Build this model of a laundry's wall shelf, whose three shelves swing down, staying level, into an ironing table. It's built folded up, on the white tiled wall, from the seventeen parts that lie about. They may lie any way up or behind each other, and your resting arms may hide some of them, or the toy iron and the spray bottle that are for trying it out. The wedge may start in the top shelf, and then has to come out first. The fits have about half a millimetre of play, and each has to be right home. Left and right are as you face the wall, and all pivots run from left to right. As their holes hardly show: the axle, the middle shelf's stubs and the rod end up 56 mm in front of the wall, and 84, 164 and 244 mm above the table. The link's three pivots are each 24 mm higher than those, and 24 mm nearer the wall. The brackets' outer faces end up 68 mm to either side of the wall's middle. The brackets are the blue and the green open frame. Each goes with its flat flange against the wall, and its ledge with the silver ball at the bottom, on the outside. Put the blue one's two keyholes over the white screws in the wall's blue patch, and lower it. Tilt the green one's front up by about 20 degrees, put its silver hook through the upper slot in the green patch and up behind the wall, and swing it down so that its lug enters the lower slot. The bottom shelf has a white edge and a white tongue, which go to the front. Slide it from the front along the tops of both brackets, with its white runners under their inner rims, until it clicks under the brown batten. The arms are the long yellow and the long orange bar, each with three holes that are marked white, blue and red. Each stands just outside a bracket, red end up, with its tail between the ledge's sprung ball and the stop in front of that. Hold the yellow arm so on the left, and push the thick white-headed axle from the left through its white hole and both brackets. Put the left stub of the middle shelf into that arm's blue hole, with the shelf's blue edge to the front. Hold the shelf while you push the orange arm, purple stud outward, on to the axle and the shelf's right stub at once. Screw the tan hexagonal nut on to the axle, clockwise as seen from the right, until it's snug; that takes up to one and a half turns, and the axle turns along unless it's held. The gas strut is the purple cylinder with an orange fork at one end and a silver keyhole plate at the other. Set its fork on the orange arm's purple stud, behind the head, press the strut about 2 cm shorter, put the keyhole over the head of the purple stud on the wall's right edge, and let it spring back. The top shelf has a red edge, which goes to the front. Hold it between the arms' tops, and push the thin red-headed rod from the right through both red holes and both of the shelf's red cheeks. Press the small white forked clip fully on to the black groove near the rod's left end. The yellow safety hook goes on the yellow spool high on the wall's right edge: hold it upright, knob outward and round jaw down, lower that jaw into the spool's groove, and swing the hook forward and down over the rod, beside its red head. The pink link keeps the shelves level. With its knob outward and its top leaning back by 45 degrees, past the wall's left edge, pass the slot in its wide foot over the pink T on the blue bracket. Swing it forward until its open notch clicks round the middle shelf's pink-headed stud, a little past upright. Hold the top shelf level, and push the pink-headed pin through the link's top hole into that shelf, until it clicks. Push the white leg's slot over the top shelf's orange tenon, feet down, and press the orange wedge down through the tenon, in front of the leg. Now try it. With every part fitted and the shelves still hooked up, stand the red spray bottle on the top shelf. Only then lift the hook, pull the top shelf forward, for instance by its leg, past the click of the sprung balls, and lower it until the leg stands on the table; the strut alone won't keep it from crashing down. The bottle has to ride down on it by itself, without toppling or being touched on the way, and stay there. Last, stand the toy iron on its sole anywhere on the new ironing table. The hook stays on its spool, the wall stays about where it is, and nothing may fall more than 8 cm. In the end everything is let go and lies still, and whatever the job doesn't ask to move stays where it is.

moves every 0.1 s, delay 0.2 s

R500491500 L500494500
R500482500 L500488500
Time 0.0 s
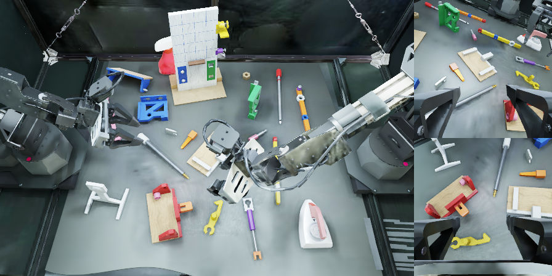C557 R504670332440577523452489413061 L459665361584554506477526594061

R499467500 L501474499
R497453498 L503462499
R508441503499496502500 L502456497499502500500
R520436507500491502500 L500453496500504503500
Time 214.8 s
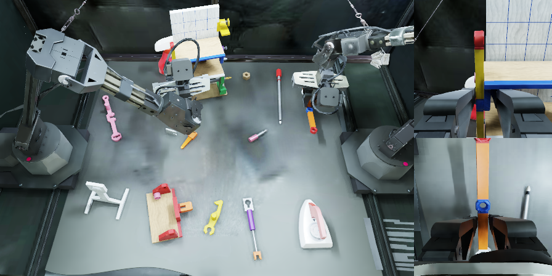C557 R578690402491599488599508490013 L478658418479500598402500479017

R471468511477520521490
R469470512476520521490
R468472513476520520490
R467473513476520521490
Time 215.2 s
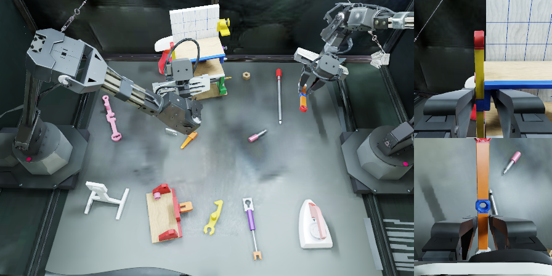C557 R570679404463587467590523462013 L478658418479500598402500479017

R466475514476521521490
R465476515476521520490
R464477517476521520490
R464478517476521520490
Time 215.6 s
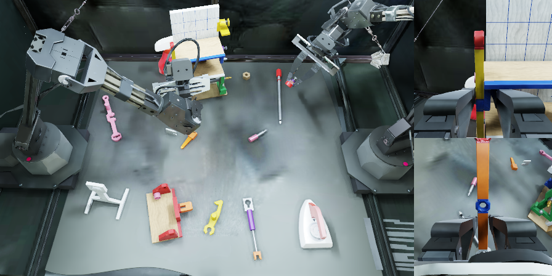C557 R560671408435563457571528435013 L478658418479500598402500479017

R463480518475521520490
R462482519475521521490
R462487518476520520490
R461490516476519519490
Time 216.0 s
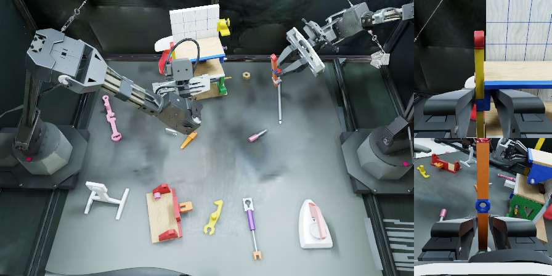C557 R548666414413533462545519413013 L478658418479500598402500479017

R462494513481514515490
R465497512486511512490
R472499510492506508490
R476499510497502505490
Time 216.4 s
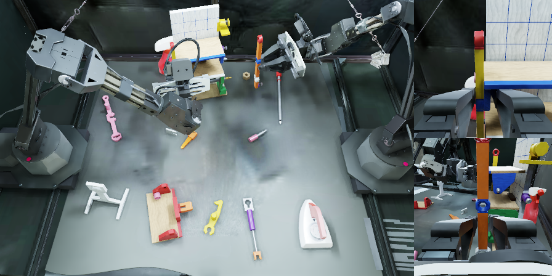C557 R536665421403506478522502403013 L478658418479500598402500479017

R484496506
R491493503
R495492501
R496492501
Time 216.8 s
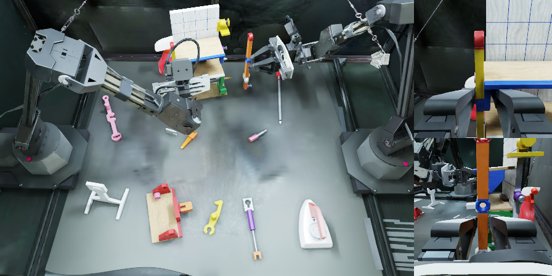C557 R530667424402501481519497402014 L478658418479500598402500479017

R496492500
R496492500
R496493500
R497494500
R499495500
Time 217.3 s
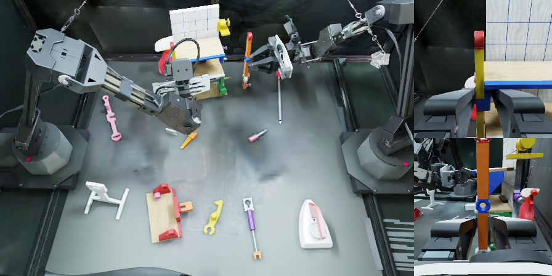C557 R529666424402500481519498402014 L478658418479500598402500479017

R500496500
R500497500
R500497500
R500497500
hold
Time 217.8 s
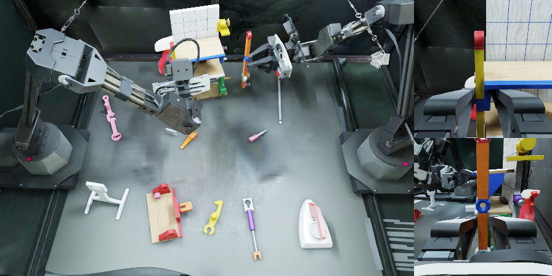C557 R529666424402500481519498402014 L478658418479500598402500479017

hold
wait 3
R496501500 L500501501
R491501500501500500490 L501501500500502501490
R492501499
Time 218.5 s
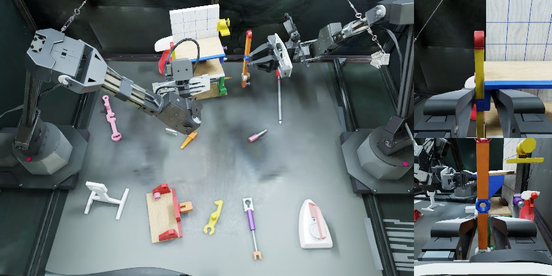C557 R529665424402500481519498402014 L478658418479500598402500479017

R492503499
R493504501501500500490
R492505501
R492506501
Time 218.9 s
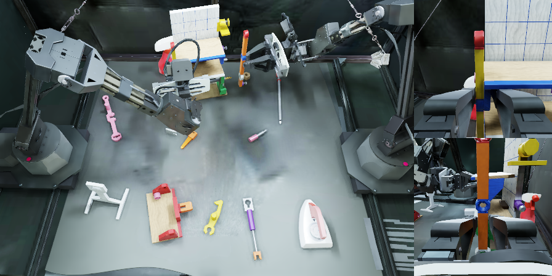C557 R526664424402499481519500402014 L478658418480500598402500480017

R492508500500499499490
R492509500
R495509500
R498508501
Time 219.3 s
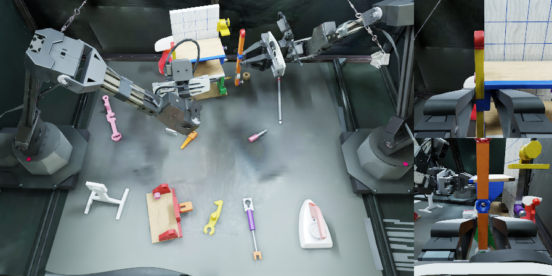C557 R523663424402499480520502402014 L478658418481500598402500481017

R500508501
R500508500
R500508500
R500508500
R500507500
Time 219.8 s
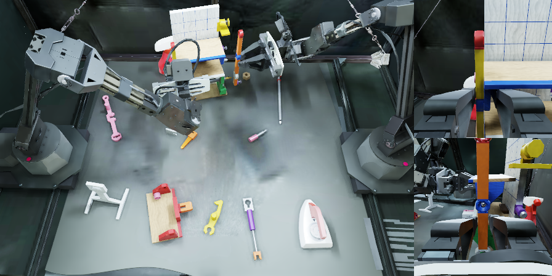C557 R522664424402499479521502402014 L478658418481500598402500481017

R500504500
R500502500
hold
hold
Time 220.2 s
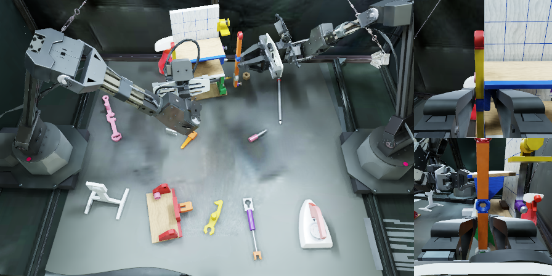C557 R522665424402500480520500402014 L478658418481500598402500481017

hold
R498500500
R495501500
R494501500
R493500499
R493500499
R493499499
